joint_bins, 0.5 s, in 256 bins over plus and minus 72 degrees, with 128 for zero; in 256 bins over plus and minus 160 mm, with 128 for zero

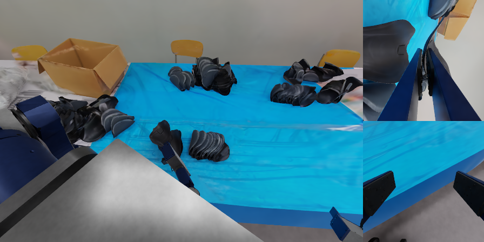R joints -101 79 100 -103 23 46 -13, 578 -372 131, 75 3 -67, 3 -100 -2, 86. L joints -81 -100 140 -69 79 103 135, 437 369 146, 50 80 -34, -11 44 89, 4. Torso joints 692. Base. Head 35 49. Camera 105 36 855, 53 39 -75, 58 -81 -1

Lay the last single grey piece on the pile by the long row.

128 128 128 128 128 128 128 255 127 125 126 136 133 116 141 0 128 128 128 128 128 128
